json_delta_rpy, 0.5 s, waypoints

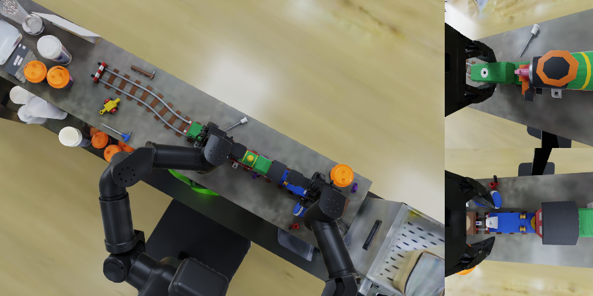R 513 -214 70, 0 0 -100, 100 7 0, 81. L 480 246 65, -1 26 -96, -100 -6 0, 52. Camera 389 102 1438, 6 4 -100, 52 -85 0

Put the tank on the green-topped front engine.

{"right": {"position": {"x": 0.1, "y": -0.1, "z": -0.1}, "grip": 0.87}, "left": {"position": {"x": 1.6, "y": -0.6, "z": -0.1}, "rotation": {"roll": 0.0, "pitch": 0.4, "yaw": 0.1}, "grip": 0.11}}
